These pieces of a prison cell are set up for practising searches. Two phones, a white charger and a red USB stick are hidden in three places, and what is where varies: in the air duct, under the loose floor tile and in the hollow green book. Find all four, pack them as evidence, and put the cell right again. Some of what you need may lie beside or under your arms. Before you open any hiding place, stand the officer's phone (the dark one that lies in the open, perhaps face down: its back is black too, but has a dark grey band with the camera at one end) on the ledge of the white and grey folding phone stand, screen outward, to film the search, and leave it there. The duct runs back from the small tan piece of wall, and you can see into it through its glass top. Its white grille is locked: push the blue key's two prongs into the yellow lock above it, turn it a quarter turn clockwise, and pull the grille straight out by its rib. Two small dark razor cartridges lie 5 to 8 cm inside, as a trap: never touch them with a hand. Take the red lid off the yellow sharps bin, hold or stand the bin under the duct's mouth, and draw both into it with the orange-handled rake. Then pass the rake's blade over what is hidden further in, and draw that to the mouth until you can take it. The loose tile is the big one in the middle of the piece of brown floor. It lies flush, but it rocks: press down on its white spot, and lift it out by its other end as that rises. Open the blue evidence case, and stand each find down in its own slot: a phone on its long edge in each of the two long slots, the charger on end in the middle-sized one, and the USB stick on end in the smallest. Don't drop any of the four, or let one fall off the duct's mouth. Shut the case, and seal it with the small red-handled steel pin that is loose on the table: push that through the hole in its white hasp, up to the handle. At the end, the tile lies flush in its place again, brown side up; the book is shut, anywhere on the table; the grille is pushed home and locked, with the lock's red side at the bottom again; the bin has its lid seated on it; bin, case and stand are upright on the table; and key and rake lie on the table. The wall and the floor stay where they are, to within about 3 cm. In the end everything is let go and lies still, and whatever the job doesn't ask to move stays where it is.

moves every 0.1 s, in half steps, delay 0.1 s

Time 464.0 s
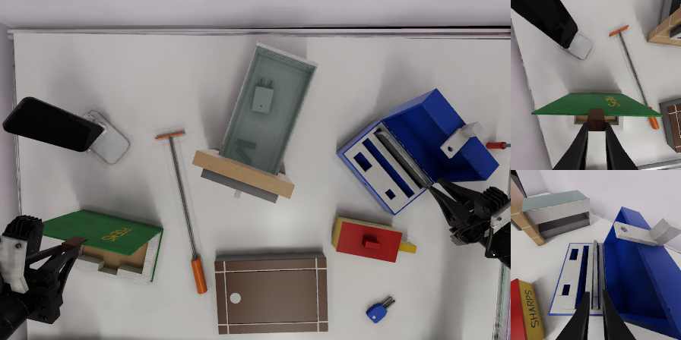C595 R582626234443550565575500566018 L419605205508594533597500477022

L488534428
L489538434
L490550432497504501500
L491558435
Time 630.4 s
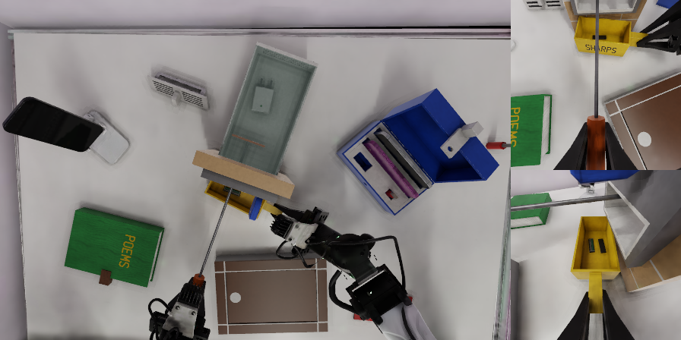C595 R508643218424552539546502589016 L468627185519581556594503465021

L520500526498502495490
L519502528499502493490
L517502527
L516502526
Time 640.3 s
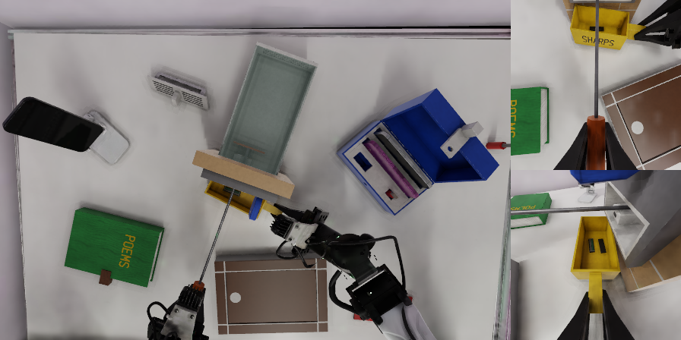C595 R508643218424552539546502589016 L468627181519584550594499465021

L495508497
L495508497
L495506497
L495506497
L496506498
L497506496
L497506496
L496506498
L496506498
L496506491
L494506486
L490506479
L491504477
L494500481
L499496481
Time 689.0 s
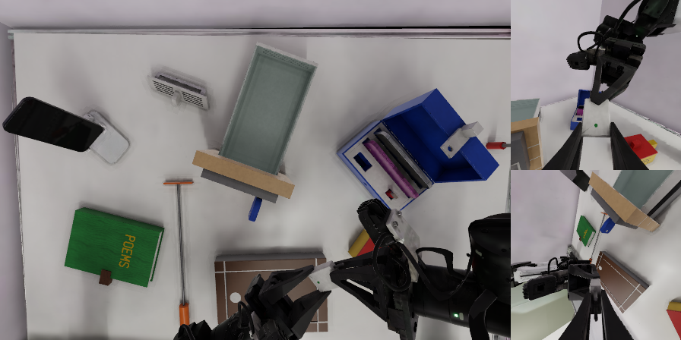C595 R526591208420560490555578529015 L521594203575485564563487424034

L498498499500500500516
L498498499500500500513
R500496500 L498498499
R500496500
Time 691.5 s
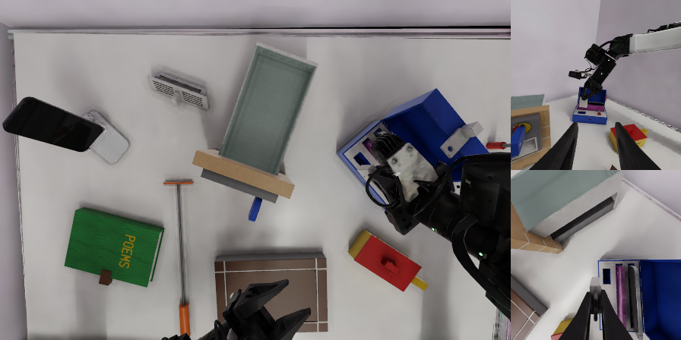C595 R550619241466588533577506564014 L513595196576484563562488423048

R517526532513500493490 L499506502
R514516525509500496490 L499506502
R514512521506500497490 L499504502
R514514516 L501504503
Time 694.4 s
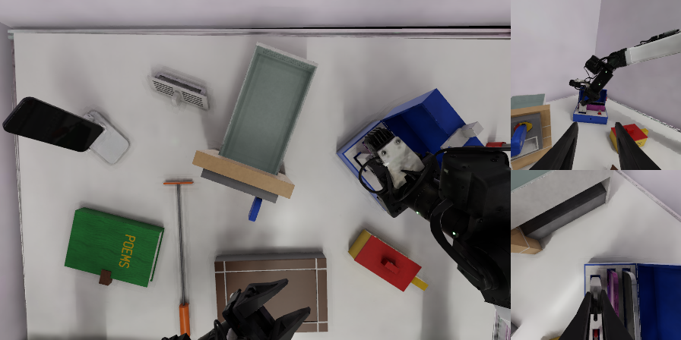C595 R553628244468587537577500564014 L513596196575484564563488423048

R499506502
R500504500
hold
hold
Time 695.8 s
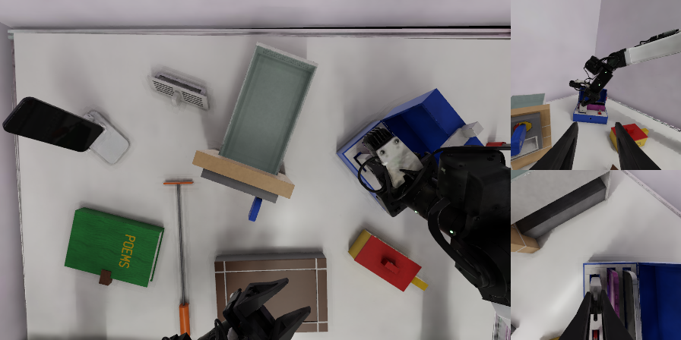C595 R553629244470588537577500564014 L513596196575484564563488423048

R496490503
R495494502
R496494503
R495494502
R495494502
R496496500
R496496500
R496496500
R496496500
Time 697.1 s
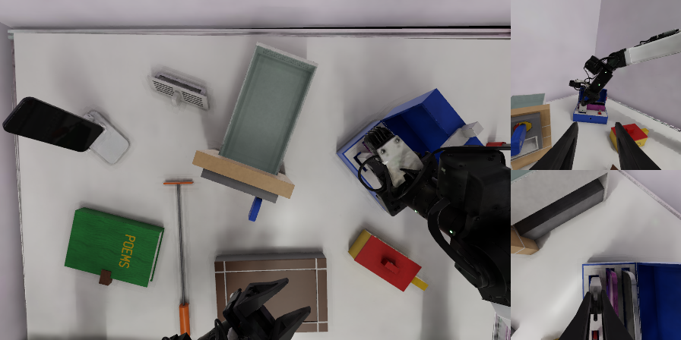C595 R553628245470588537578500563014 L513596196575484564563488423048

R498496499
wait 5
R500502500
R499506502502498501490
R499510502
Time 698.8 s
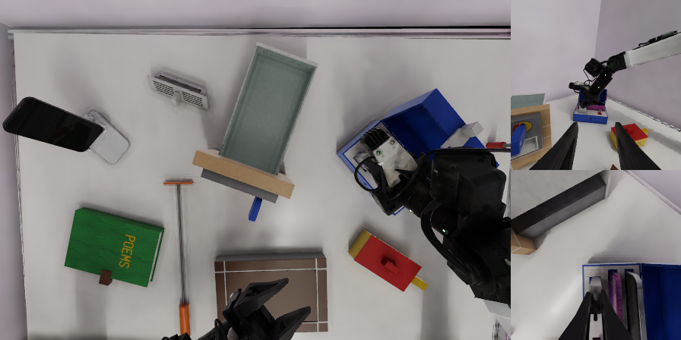C595 R553631245470587538577499563015 L513596196575484564563488423048

R497504501
R498504499
R498504499
R500504500
R500504500
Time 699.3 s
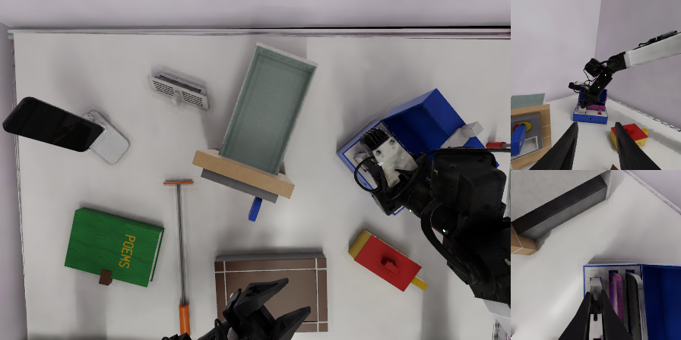C595 R552631245469587538577500564015 L513596196575484564563488423048

R500504500
R500504500
R500504500
R500514500 L470486500495498506500
R500524500 L442472504490494511500
R500528500 L395460515481488519500
R502530501 L354438530475482523500
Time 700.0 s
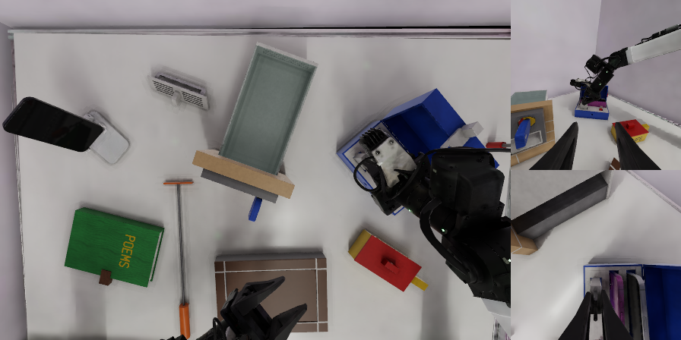C595 R552633244469587538577500564015 L508596196575492566565489425048

R502522501 L341454555468478526494
R502514501 L346494571459478535494
R500508500500500500514 L367560586450482544493
R500506500500500500510 L385602596444484547500
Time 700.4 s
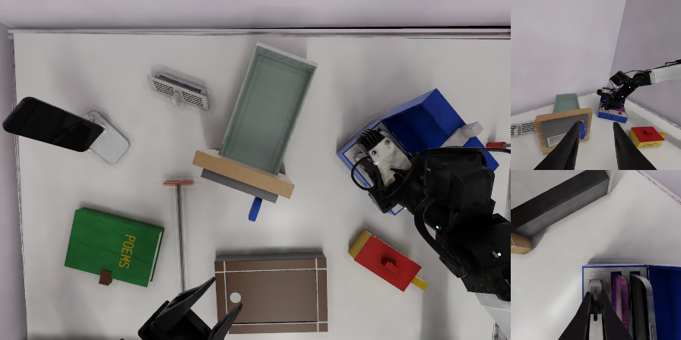C595 R552635244468587537577500564015 L482583209563504578577488438042

R502506501500500500509 L398602600446486544500
R503506499 L404594601450488539500
R507484495 L418602606453488539495
R510462489 L423612609456490538495
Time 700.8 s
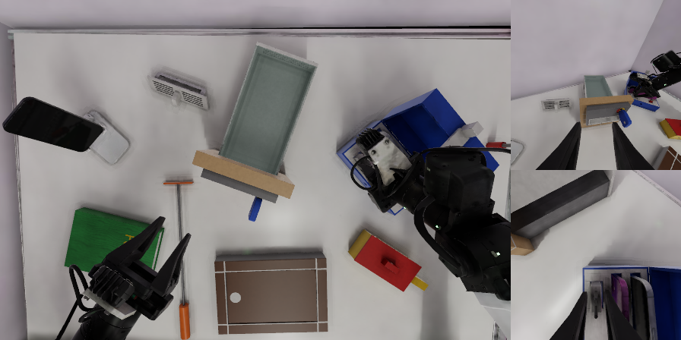C595 R552635245467587538577501564025 L466592229549531581587489451039

R511450488 L437618609458490537495
R511438488 L445616609461492532500
R506434492 L457612608466492530500
R503432499506500501500 L464610608470492527500
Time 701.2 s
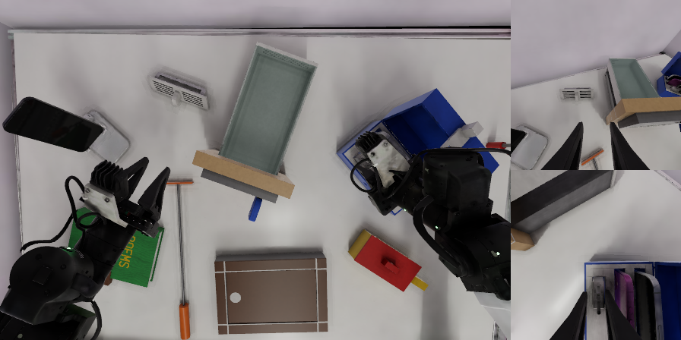C595 R553636242469589534577503564025 L456608250536552577592495460035

R503432504509500500500 L473602596475494523500
R502434505511500501500 L477594587477494522500
R502432505511500501500 L482582565482496518500
R502432505511500501500 L485572551486496513500
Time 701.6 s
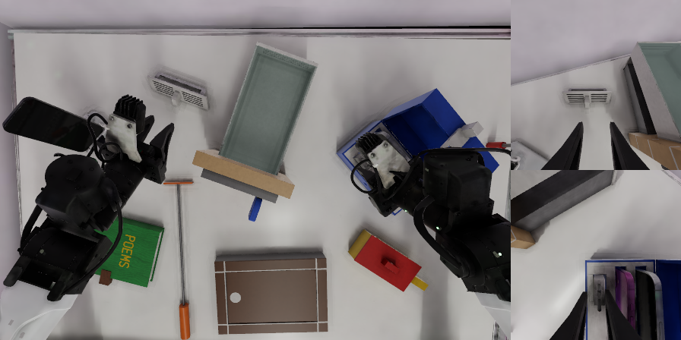C595 R553635242469589533576503564025 L455623266530563572593498463035

R501436507511500501500 L490558528490498511500
R501452507508500502500 L493546519494498508500
R503480504 L491526509496498507500
R504510497 L491510504
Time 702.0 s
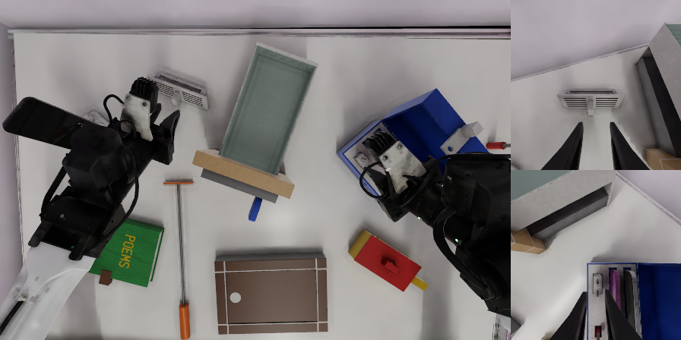C595 R552624244467586539576500565025 L455631270527567569593499464035

R505524496495500497500 L492502503
R504522497 L492498503
R503522499 L492500503
R503522499 L493502501
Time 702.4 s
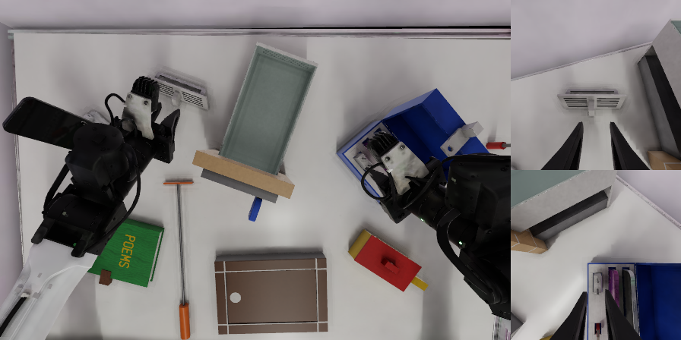C595 R552624243467586539576500565025 L454631271526567570593500465035

R503520499 L494504499
R503520499 L496504500
R503520499 L496502500
R503520499
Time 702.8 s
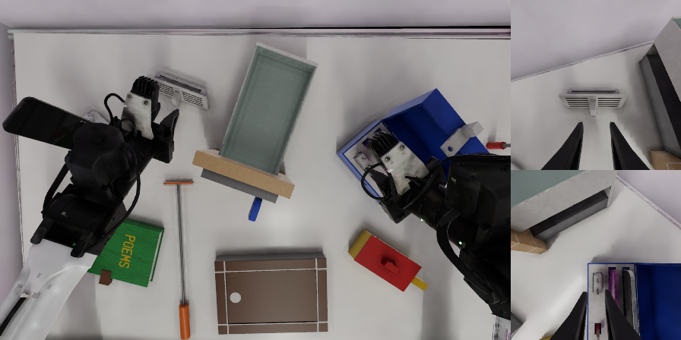C595 R552625243467586538576500565025 L454631271525567570594501465035

R503518499
R503512499
hold
hold
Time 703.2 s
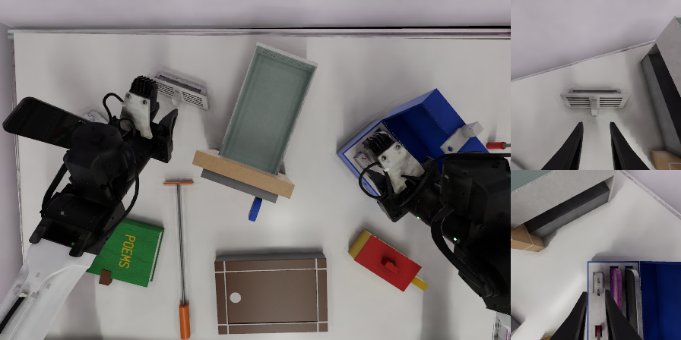C595 R553627242468587537576501565025 L453631271525567570594501465035

R500496504
R499496502
R499496502
hold
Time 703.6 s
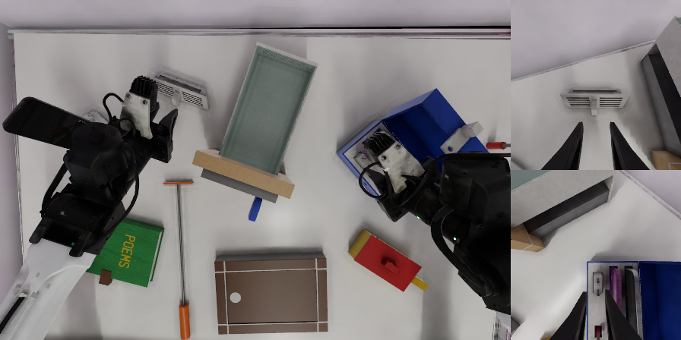C595 R553627243468587537576500565025 L453631271525567570594501465035

R499496502
R499496502
R500496500
R500496500
L502520513
R499496502 L504536522
R500496500 L504544531
L503536524
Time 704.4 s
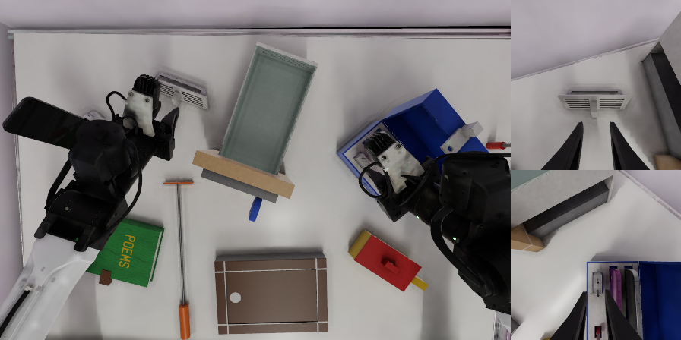C595 R553627243468587537576500565025 L454636272525568569594501465035

L501520523
L503502524506500497500
L506496528509500496500
L506500523508500497500
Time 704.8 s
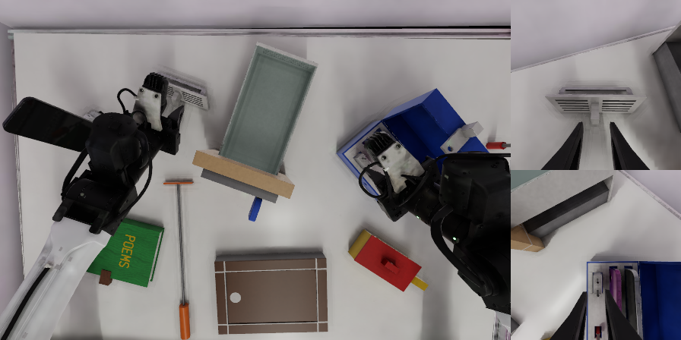C595 R553627243468587537576500565025 L454640274524569568594501465035

L505506521506500497500
L504504522506500497500
L506500523508500497500
L505496525508500497500
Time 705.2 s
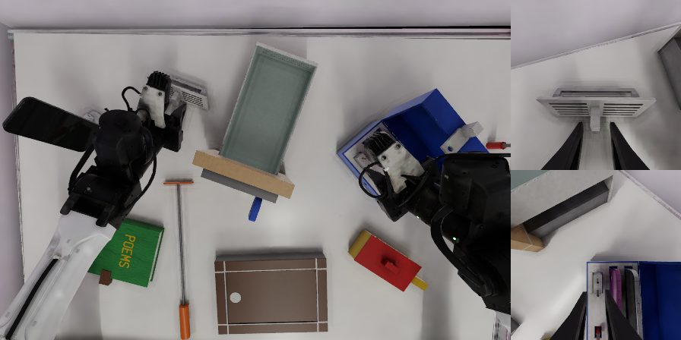C595 R553627243468587537576500565025 L454644276524570568594501465035

L503490520508500497500
L504486518508500497500
L502484513508500497500
L502484513508500497500
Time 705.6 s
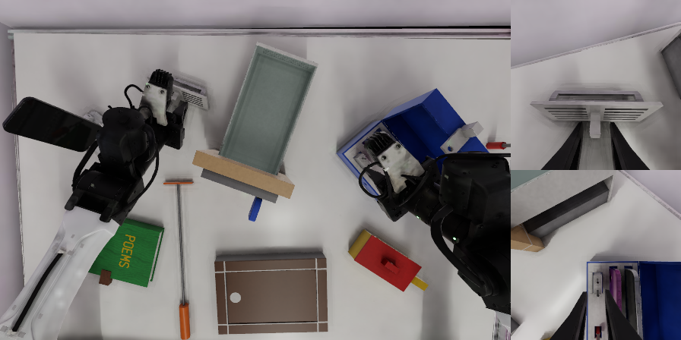C595 R553627243468587537576500565025 L455645276524569568594501465035

L502484513508500497500
L502484513506500497500
L502486510506500497500
L502490510
L501492507
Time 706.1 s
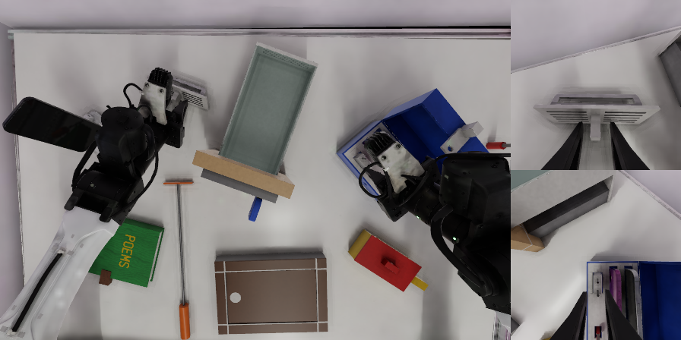C595 R553627243468587537576500565025 L455644278525567570594501465035

L501496503
hold
hold
hold
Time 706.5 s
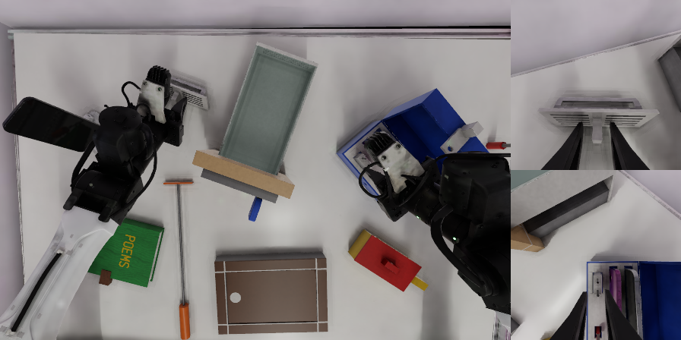C595 R553627243468587537576500565025 L455643278525566571594501465035

hold
L500502500500500500465
L500502500500500500465
L500502500500500500481
L499502497497500501492
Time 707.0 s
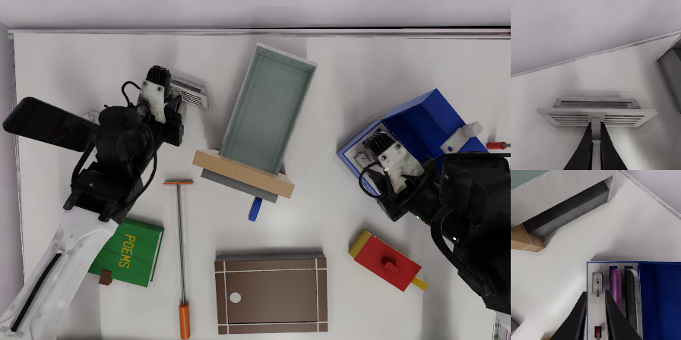C595 R553627243468587537576500565025 L455643278525566571594501465009

L499502497497500501491
L499502497497500501491
hold
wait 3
L499478497
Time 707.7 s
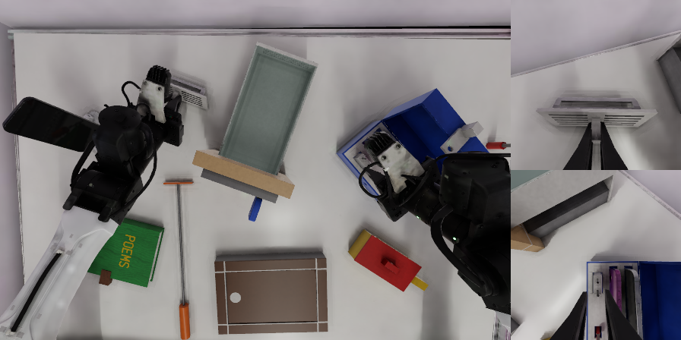C595 R553627243468587537576500565025 L455643278525567570594501465010

L499452497
L498422495
L495392493503500499491
L480370456512500495491
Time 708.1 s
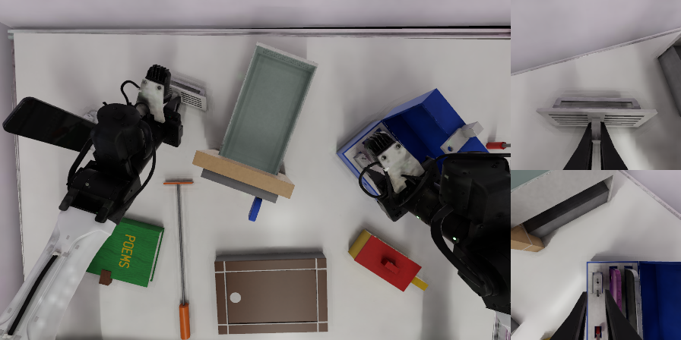C595 R553627243468587537576500565025 L455642277524570567594501465010

L465348421522500493491
L458340386531500489491
L467332386544500485491
L488358385552502482491
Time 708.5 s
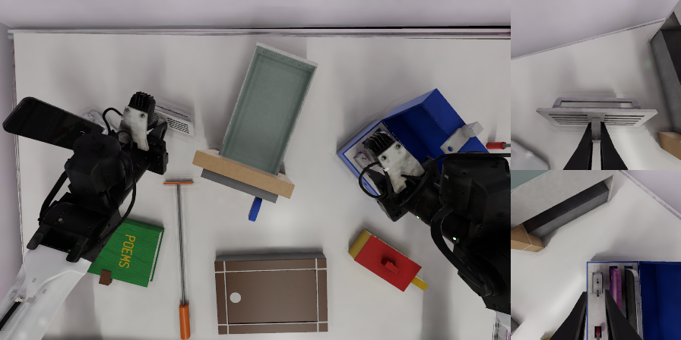C595 R553627243468587537576500565025 L447632259523571567594501466010

L501398377552502482491
L522434372550500481491
L543450369550500481491
L566452374554500479491
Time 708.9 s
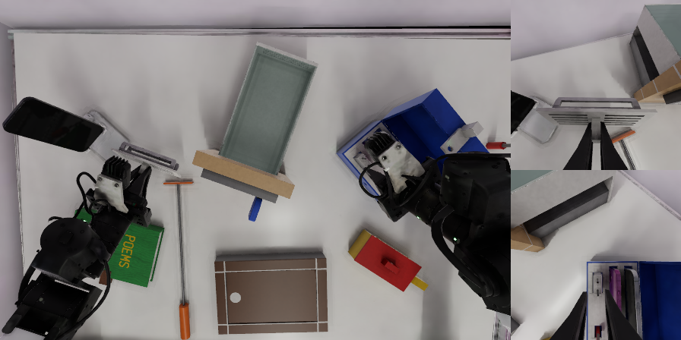C595 R553627243468587537576500565025 L445629235527561575594502465010

L570450379558498476491
L586450400562494471491
L599450418563492470491
L620444465560490468491
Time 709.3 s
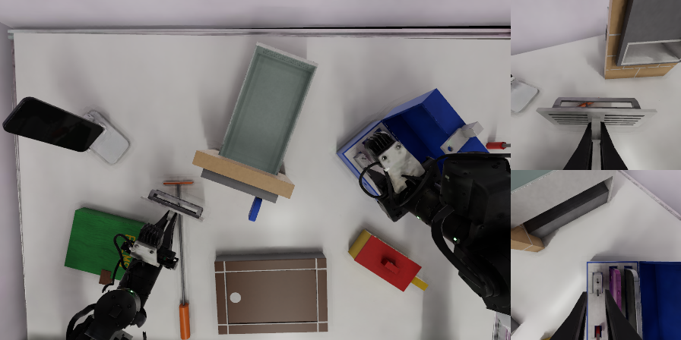C595 R553627243468587537576500565025 L459632215533546583592505460010

L625456498552488469491
L609456529542484472491
L599440552537484472491
L571430559531486475491
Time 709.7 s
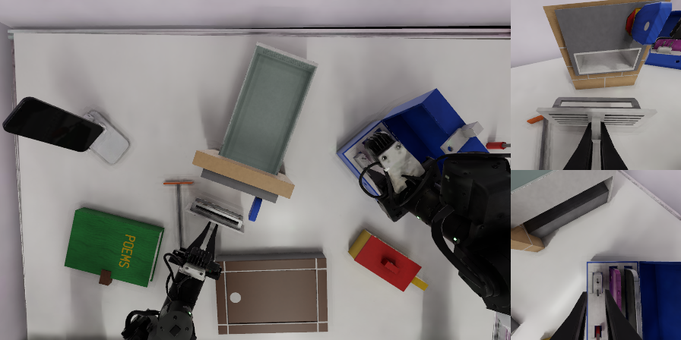C595 R553627243468587537576500565025 L479634215535529589592506461010

L548440559522490480491
L523460546514492487491
L513476536509496491491
L503486520505496496491
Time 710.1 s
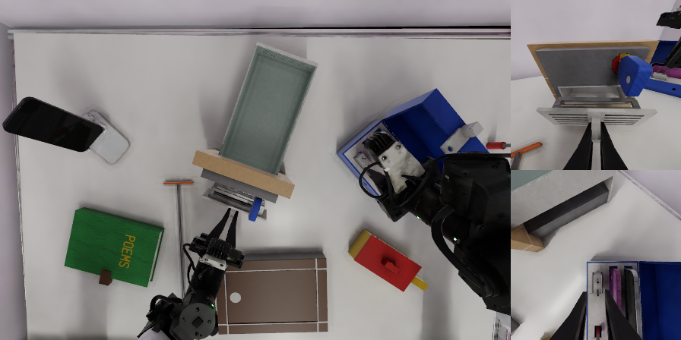C595 R553627243468587537576500565025 L487628223535519592593502464010

L496490512
L496492503
L497492501
L497490501
